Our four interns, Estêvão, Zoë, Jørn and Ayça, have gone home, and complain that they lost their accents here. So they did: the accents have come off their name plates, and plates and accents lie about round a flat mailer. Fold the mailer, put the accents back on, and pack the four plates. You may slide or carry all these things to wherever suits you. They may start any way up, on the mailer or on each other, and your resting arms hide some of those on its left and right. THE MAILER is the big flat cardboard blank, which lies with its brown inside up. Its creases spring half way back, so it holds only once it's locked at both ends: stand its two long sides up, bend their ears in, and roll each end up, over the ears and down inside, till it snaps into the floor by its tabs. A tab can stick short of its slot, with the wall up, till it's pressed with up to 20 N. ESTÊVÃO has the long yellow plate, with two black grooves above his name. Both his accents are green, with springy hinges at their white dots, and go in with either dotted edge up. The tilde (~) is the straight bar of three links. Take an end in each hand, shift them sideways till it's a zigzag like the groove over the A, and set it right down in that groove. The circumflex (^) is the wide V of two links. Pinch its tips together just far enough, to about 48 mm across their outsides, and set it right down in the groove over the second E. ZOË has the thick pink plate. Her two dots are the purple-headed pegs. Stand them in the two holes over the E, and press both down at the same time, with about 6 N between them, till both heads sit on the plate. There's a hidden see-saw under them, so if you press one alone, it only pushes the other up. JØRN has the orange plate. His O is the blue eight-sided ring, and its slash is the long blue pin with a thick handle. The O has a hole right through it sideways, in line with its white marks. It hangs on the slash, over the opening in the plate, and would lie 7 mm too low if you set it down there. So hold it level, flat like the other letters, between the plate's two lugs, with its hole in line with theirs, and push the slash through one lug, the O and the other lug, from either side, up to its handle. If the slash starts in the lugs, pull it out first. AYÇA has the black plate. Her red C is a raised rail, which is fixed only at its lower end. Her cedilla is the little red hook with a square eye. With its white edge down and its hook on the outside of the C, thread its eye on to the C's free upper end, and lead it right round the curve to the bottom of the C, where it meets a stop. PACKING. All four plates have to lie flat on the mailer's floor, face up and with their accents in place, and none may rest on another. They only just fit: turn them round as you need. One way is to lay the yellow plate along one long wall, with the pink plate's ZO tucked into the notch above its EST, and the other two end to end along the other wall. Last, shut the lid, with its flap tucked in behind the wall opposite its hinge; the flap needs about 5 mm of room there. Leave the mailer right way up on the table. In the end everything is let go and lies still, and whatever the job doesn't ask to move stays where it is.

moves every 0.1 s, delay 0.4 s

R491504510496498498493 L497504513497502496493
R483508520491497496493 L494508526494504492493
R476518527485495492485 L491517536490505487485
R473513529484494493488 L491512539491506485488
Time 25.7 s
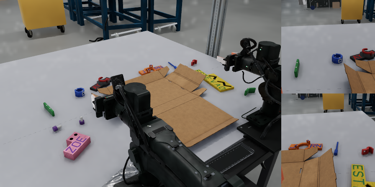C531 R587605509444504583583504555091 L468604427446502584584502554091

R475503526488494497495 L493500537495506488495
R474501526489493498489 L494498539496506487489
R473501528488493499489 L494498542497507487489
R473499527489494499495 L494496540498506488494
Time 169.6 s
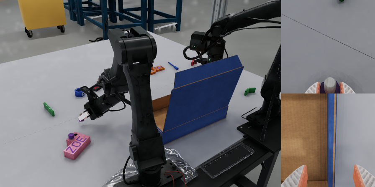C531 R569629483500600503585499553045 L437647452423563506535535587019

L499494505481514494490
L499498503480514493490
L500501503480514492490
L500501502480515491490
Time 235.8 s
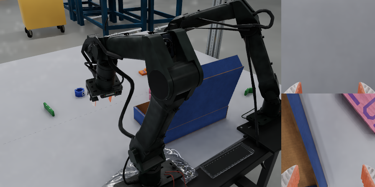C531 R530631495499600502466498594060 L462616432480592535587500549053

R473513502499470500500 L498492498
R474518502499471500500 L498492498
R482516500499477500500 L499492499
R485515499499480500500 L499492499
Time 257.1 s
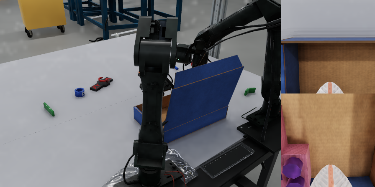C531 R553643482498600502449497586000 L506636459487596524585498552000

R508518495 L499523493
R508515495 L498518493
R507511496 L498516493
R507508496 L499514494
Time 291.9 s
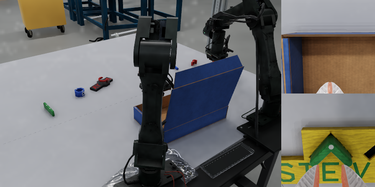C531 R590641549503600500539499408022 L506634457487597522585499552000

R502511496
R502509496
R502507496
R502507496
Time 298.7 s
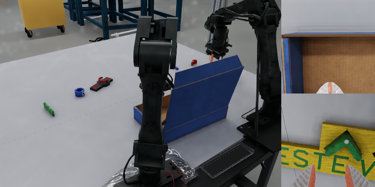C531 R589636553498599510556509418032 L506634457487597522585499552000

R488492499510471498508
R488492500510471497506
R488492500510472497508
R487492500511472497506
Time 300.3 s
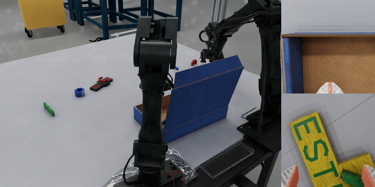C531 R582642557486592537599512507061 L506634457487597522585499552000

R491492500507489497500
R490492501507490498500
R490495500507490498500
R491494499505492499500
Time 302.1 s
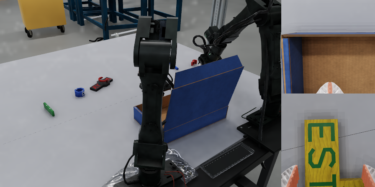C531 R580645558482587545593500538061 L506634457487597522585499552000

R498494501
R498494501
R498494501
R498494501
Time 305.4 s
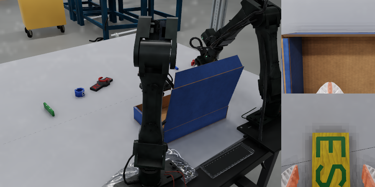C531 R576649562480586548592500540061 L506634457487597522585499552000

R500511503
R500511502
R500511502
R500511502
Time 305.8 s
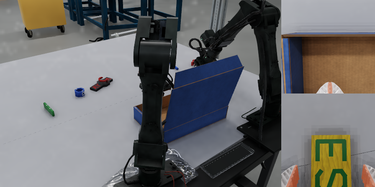C531 R576650563480586547592500540061 L506634457487597522585499552000

R500511502
R500511502
R500511502
R500509501
R500505501
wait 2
R500501501500500500492 L485495501502500500514
R500501501500500500492 L471490501504499499507
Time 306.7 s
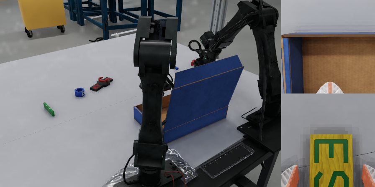C531 R576653563480586546592500540061 L506634457487597522585499552000

R500501501500500500484 L475490501504500499500
R500500501500500500484 L475492500506501500500
R500501501500500500484 L471496500506502500505
R500501500500500500490 L462497498506501500505
R500501500500500500491 L474497498504502500500
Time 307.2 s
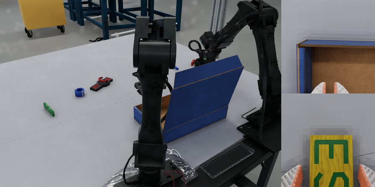C531 R575653563480586546592500540048 L498632458486596524583498556005

R500501500500500500492 L476500499505503500506
R500501500500500500492 L472502501506503500506
L463503499506501500500
L475502498504503500500
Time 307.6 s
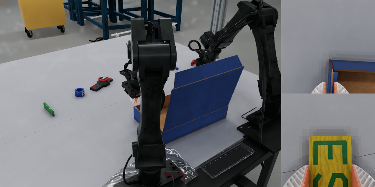C531 R575652563480586547592500540040 L487631458484594530581495558009

R500495500 L476503499504503501507
R500488501501500500490 L472505500505503502507
R500482501502500501490 L464507499506502502500
R500482502 L476508497503503501500
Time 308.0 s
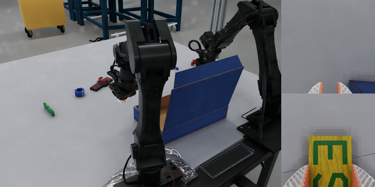C531 R575652563480586547592500540040 L477632459483592535580492560014

R498476500 L477511498502503501506
R496471499503499501490 L473513500503503502506
R493465499504498501490 L465515499503501502500
R492466502505499502490 L477514497
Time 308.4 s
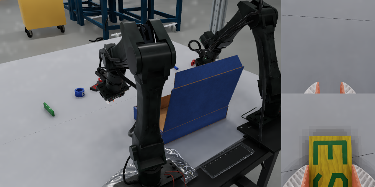C531 R575652563480587546592500540040 L465632459478588543579490560020

R482467497505496502490 L478514498501503501506
R474469489504494502490 L472512501503502503506
R466468483503491501490 L464514500504501504500
R475469490504494502490 L477514498501502502500
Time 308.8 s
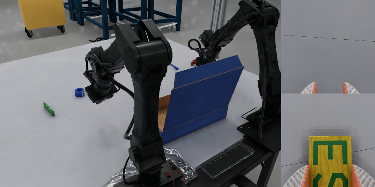C531 R575650561480587544591500541040 L453633460474584547578490562025

R475468491505495502490 L478513499501502503500
R473469488504494502490 L473511502503502504500
R466467483504492502490 L464513501503501505500
R473469489504494503490 L474512500501501503500
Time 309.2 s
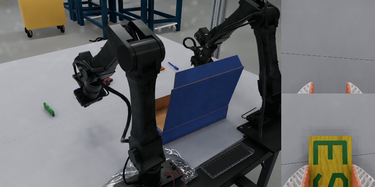C531 R566646556477588542587500548040 L442635460468580550577491563031

R474469489504495503490 L473507504502501505500
R473470487503495502490 L466501508504501507500
R466469482503493502490 L457502508505500509500
R474471489504495503490 L468503506503501506500
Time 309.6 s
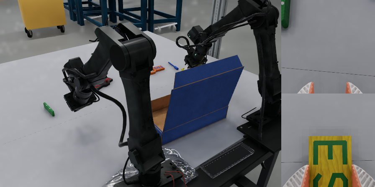C531 R555642550472587540582500558040 L431640458463577551576494564031

R475473489504496503490 L475503506502501505500
R474475487503495502490 L475501507502501506500
R466474482503493502490 L470500508503501507500
R474478487503495502490 L477501505502501505500
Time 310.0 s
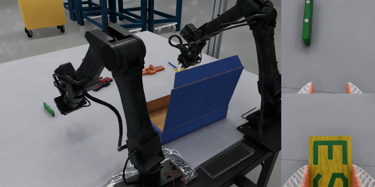C531 R546639545469588537576500565040 L421641459456572553575497566031

R476483487502496501490 L487501505501501503500
R475488486501495500490 L494499506
R468489482501493500490 L495497506
R476493486500495500490 L495498506
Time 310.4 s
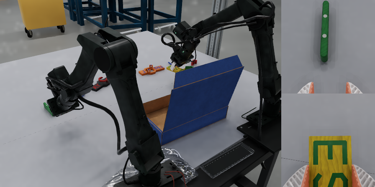C531 R536634539464586535570500572040 L413642459451568554574500567031

R477495486500495499490 L495498506
R474495485500495499490 L495498506
R466494480500492500490 L495498506
R475494484501494500490 L495498506
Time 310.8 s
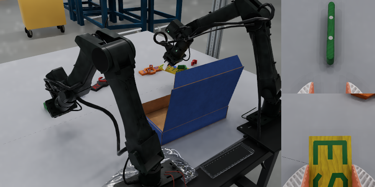C531 R524631533459586532562500578040 L412643459451568554574500567031

R475495486501494500490 L497498505
R473497485500494499490 L499499503
R466498480500492499490
R475497483501493499490
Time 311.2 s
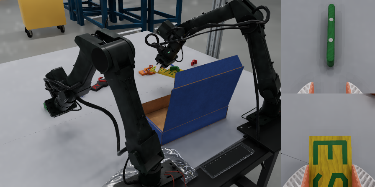C531 R516631527458586528556500583040 L411643460450568554574501567031

R475496484501493500490
R473494485501492500490
R466494481501490500490
R475495483501492500490
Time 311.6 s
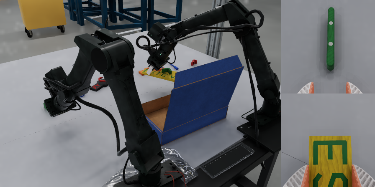C531 R504632521456586524549501587040 L410642460450567555575501567031

R474496482501491500490
R472495482500491500490
R465495479501489500490
R474496482500491500490
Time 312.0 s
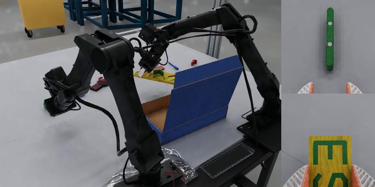C531 R494631515454586521541500591040 L410642460450567555575501566031

R475501482500491501490
R473505483500491500490
R471508482500491500490
R475516481500491500490
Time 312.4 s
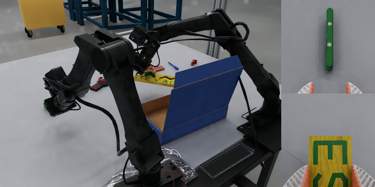C531 R484632509452586516532500595040 L410642461451567555575501566031

R482518485500493500490
R488516491500494500490
R490511495501496501490
R491507496501496501490
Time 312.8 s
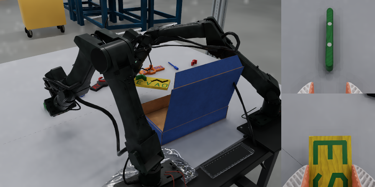C531 R475635505451586513525500597040 L410642461451567555575501566031

R492504495501497501490
R494500495
R495500496
R494499497501498501490
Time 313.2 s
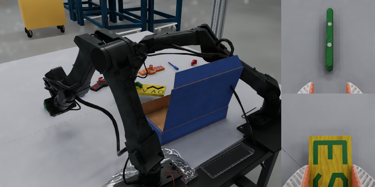C531 R471643501451587510520500598040 L410642461451567555575501566031

R494501497
R495503497500497501490
R495504496
R496500497
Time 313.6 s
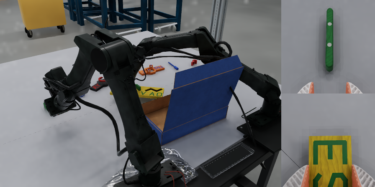C531 R470645500451587510519500598040 L410642461451567555575501566031

R497497498
R497494498
R497494499
R498495498
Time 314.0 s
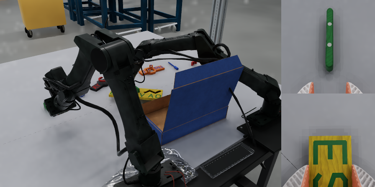C531 R469647500451587509518500598040 L410642461451567555575501566031

R499496498
R499496498
R499496498
R500496498
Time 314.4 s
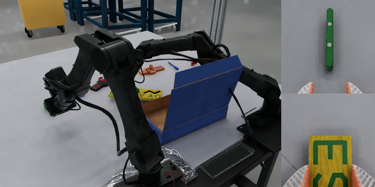C531 R468647500450586509517500598040 L410642461451567555575501566031

R500496498
R500496498
R500496498
R500496498
R500496498
R500496498
R500501498
R500505499
R500509499
R503513499
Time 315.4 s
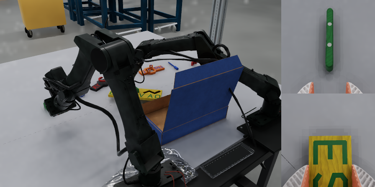C531 R468647500450586509517500599040 L410642461451567555575501566031

R504514499
R505517499
R505519499500500497490
R506519499499500497490
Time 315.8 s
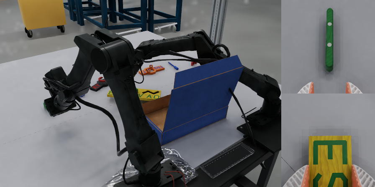C531 R467647500448585509516500599040 L410642461451567555575501566031

R506517499499500497490
R506515499499500496490
R505512499500500497490
R505511499
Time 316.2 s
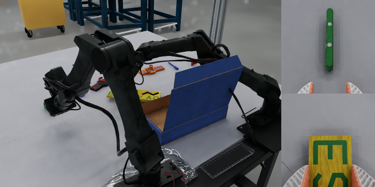C531 R466648500448585509516500599040 L410642461451567555575501566031

R504508499
R505508500
R504506500
R504506500
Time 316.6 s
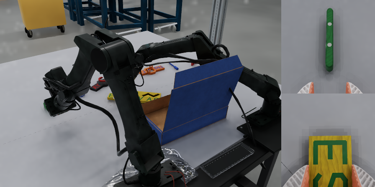C531 R467651499448585509516500599040 L410642461451567555575501566031

R504506500
R504506500
R504506500
R504506500
R504506500
R504506500
R504506501
R504505501
R503504501
R503503501
R503503501
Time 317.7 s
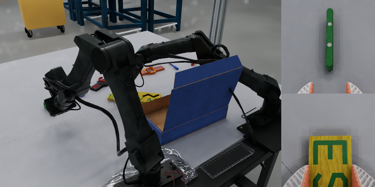C531 R467651499449585508516500599040 L410642461451567555575501566031

R503503501
R503503501
R503503501
R503503501
R503503501
R502503501
R503503501
R502503501
R502503500500501499515 L499501501
R502503500500500499515 L498502502
R502502500499500499510 L495504505
R502502500 L493504507500501500500
R502490502500501500500 L493505509
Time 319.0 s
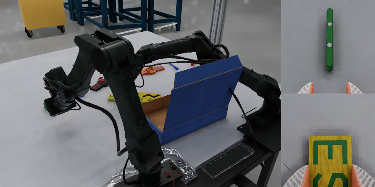C531 R467652499449586508516500599042 L410642461451567555575501566031

R503479503501501501500 L493506510501501500500
R504470504 L494507510
R505461504 L495508511
R505452505501501503500 L496508511
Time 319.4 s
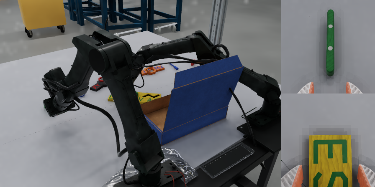C531 R468652499449586508516500599053 L409644462451567555575501566031

R506446505501500504500 L496508511
R516449510501494503500 L497508511
R526452514500488502500 L497508511
R525461514499487502500 L499506510
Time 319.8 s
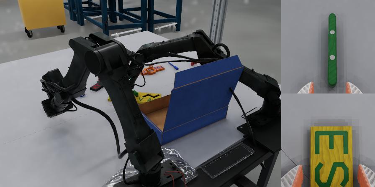C531 R470649498453588507515500599053 L405647465450567555575501566031

R530468519498485503492 L501503507
R536475518497482502492 L502501505
R532477513497483502495 L503500505
R531473513497482505494 L503500505
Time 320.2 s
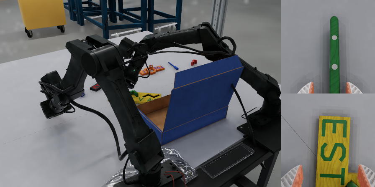C531 R476639499453588503507500600053 L403650467451567555575501566031

R534472512496480507494 L503501504
R532473511496482507500 L503500504
R533472513496482509494 L503501504
R535473512496481510495 L503501504
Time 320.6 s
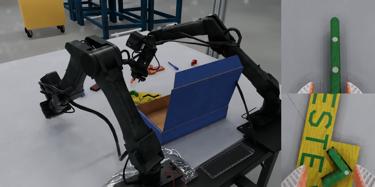C531 R487638503456590493491504600043 L403650467450567555575501566031

R532474510496482510500 L503501504
R533473512497483513500 L503500504
R535473511497483516500 L503500504
R532473509497484515500 L503500504
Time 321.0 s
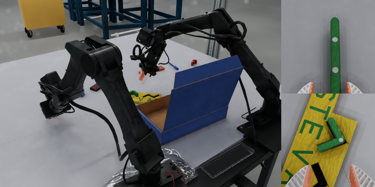C531 R497635507456588482477508597036 L403650467450567555575501566031

R531472510497485516500 L503500504
R528474508497486517500 L503500503
R526475507498488517500 L503500503
R521476507499490515500 L503500503
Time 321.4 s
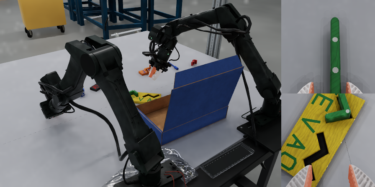C531 R509633511454584471461511592035 L403650467450567555575501566031

R517476504499492514500 L503501503
R514478504500494513500 L503500503
R513479504500496511500 L503500503
R512479504499497510500 L503501503
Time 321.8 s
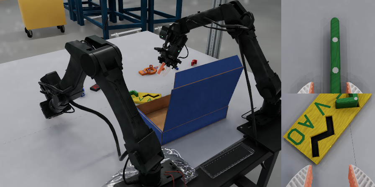C531 R519630514449577462449509586035 L403650467450567555575501566031

R511480504499498509500 L503501503
R510481504499498509500 L503501503
R510481504499499508500 L503501503
R509481503500499508500 L503501503
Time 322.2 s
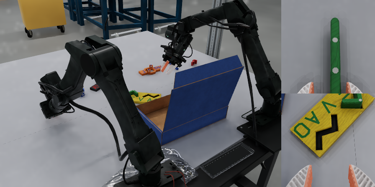C531 R523628516445572458443504582035 L403650467450567556575501566031

R507482502500500507500 L503501503
R505483502500500506500 L502500502
R504484502499501504500
R504484503499501504500
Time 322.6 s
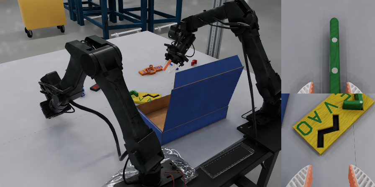C531 R525627516443570456441502580035 L403650467451567556575501566031

R503485503499502504500
R502484504500502504500
R503485504499502504500
R503485503499502504500
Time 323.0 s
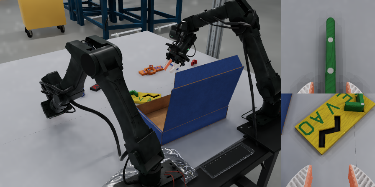C531 R526627516443569455439501580035 L404650468451567556575500566031

R503485504499502504500
R503485504499502503500
R503485503499502503500
R503485504500502504500
R503485505500502504500
R503485504499502503500
R503485504499502503500 L500500500500501500492
R503485505500502504500 L500500500500501500492
R502485505500502504500 L500500500500501500484
R503485504500502504500 L500500500500501500485
R503485504499502503500 L500500500500501500488
R503485504499502503500 L500499500500501500492
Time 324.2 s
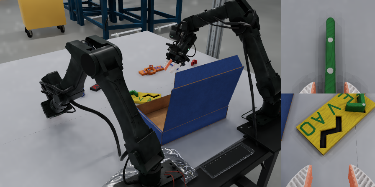C531 R526626516443568455439502579035 L404650468451567556575500566024

R503485504500502504500 L499500499500500500493
R502485505500502504500 L499500499500500500495
R503485504499502503500 L499500499500500500495
R503485504499502503500
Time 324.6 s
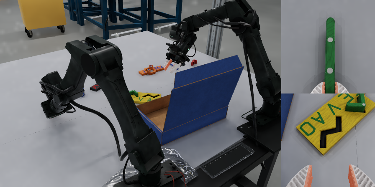C531 R526626516443568455439502579035 L404650468451567556576500566010

R502485505500502504500
R502485505500502504500
R502485505500502504500
R503485505500502504500 L499489500
R503485504500502504500 L498479500501500502492
R503485504500502504500 L502471501501502502492
R503485504499502503500 L506464502501503502492
R503485504499502503500 L519463508500510503492
R502485505500502504500 L529463513500517504492
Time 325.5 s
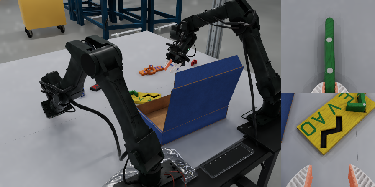C531 R526626516443568455439502579035 L404650468452568556576499565009

R502485505500502504500 L525470512501515504492
R502485505500502504500 L531476513500517504492
R503485504500502504500 L538483510498519502492
R503485504500502504500 L535486508498517502492
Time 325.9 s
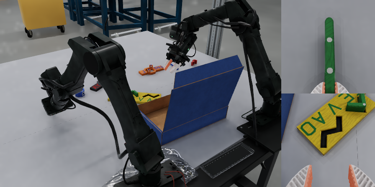C531 R526626516443568455439502579035 L407646468456570556578499562009

R503485504500502504500 L539487508499519502492
R503485504500502504500 L543489507498521501492
R503485504500502504500 L538491505498518501492
R502487504500502503500 L540489507499519502492
